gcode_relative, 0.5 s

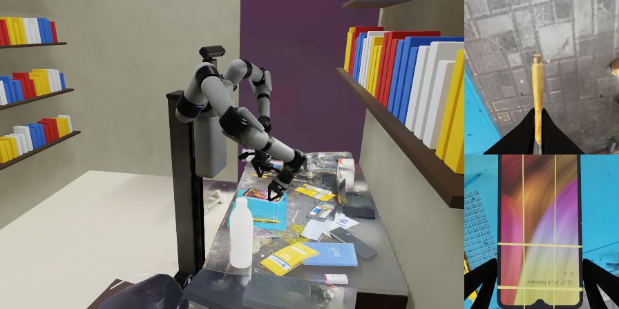R 340 -62 75, -45 6 -89, 10 99 2, 76. L 214 161 54, 2 1 -100, 2 100 1, 5. Base. Camera 651 -1326 725, -34 87 -34, 93 37 0

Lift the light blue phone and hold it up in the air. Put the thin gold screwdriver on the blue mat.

T1 G91 G1 X51.6 Y8.2 Z25.3 A0.4 B-3.9 C-9.2 S34.2
T2 G91 G1 X8.0 Y-75.8 Z-0.8 A-0.4 B-0.4 C9.5 S0.0
